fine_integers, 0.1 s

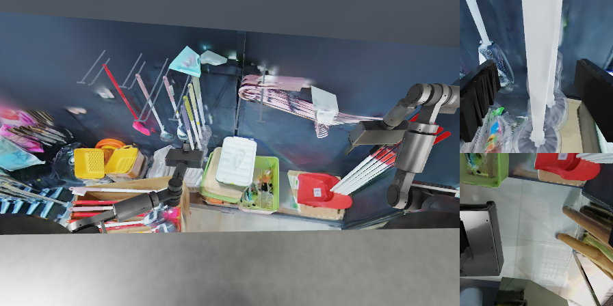R 462 -536 1081, -4 -1 -100, 0 -100 1, 96. L 624 192 899, 91 -6 -42, -8 -100 -3, 52. Base. Camera 64 -2 1776, 50 -1 -87, -1 -100 0
46198,-53600,108096,31294,24,-688,9600,62409,19162,89912,26267,-1287,16834,5162,0,0,0

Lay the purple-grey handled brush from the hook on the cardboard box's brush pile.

46197,-53601,108097,31286,-1,-687,9533,63186,19029,89948,26267,-1287,16834,1100,-1,0,2
